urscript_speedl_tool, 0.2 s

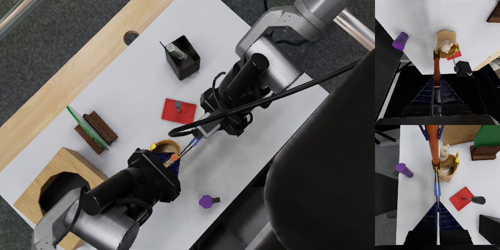R 47 907 138, -38 84 -37, -70 0 72, 7. L -30 833 62, 38 84 39, -72 0 70, 15. Camera 995, 0 99 16, 100 0 0

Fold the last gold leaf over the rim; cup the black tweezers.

speedl(in_tool([0.000, 0.000, 0.000, 0.00, 0.00, 0.00]), a=5) # right
rq_move(255) # right
speedl(in_tool([0.009, 0.000, 0.012, 0.00, 0.00, 0.00]), a=5) # left
rq_move(255) # left
